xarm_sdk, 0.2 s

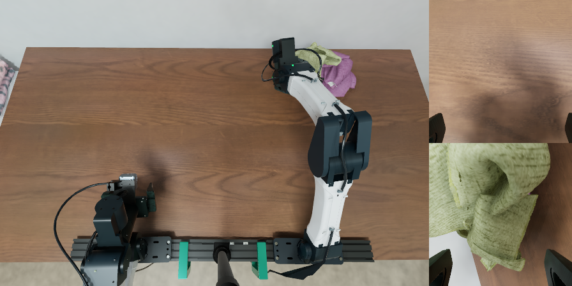R 568 -252 96, 53 -47 -70, -66 28 -69, 70. L 174 261 85, 76 5 -65, 5 -100 -3, 92. Camera 65 34 792, 34 -1 -94, 1 -100 1
right.set_servo_cartesian([568.0, -252.1, 95.9, -135.5, -9.3, -122.0])
right.set_gripper_position(654)
left.set_servo_cartesian([173.7, 261.3, 84.8, -177.7, -49.8, 1.0])
left.set_gripper_position(850)

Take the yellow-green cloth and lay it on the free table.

right.set_servo_cartesian([567.7, -254.4, 94.6, -135.7, -9.5, -122.4])
right.set_gripper_position(652)
left.set_servo_cartesian([173.8, 261.3, 85.0, -177.7, -49.9, 1.0])
